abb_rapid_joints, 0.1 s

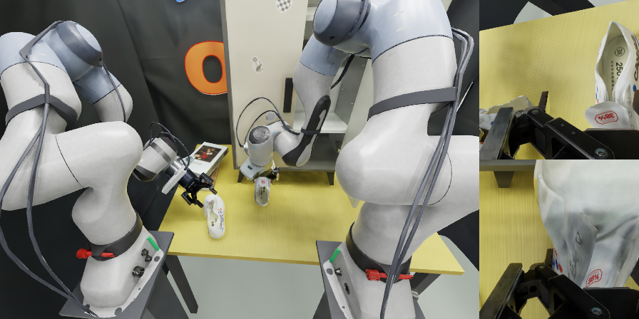R joints 3 45 23 -126 -110 154 -57, 443 -55 130, 36 -4 -93, 0 -100 4, 76. L joints 41 54 -32 -136 -27 149 36, 323 168 119, -31 -72 -62, -23 69 -68, 88. Camera -295 -56 815, 79 11 -60, 10 -99 -5
T_ROB_R: MoveAbsJ [2.6,45.1,22.9,-125.9,-109.8,154.4,-56.5], vmax, fine, tool0;
T_ROB_R: g_MoveTo 75.9;
T_ROB_L: MoveAbsJ [41.2,54.4,-31.7,-136.0,-27.4,149.1,36.0], vmax, fine, tool0;
T_ROB_L: g_MoveTo 88.0;

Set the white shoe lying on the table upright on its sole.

T_ROB_R: g_MoveTo 87.9;
